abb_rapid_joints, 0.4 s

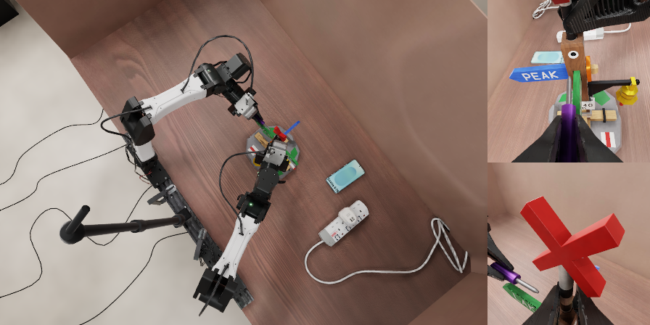R joints 29 84 61 9 -8 -3, 408 0 292, 78 58 -25, 60 -80 0, 9. L joints -3 103 92 -52 57 71, 404 95 260, 23 -84 -49, -97 -15 -19, 11. Camera 181 -132 1406, 8 12 -99, 81 -58 0
T_ROB_R: MoveAbsJ [29.1,83.9,60.6,9.0,-8.0,-3.1], vmax, fine, tool0;
T_ROB_R: g_MoveTo 9.0;
T_ROB_L: MoveAbsJ [-3.4,102.8,92.3,-52.4,56.8,70.9], vmax, fine, tool0;
T_ROB_L: g_MoveTo 11.2;

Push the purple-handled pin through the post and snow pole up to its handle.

T_ROB_R: g_MoveTo 0.0;
T_ROB_L: MoveAbsJ [-4.3,102.7,92.5,-51.6,58.3,71.0], vmax, fine, tool0;
T_ROB_L: g_MoveTo 0.0;
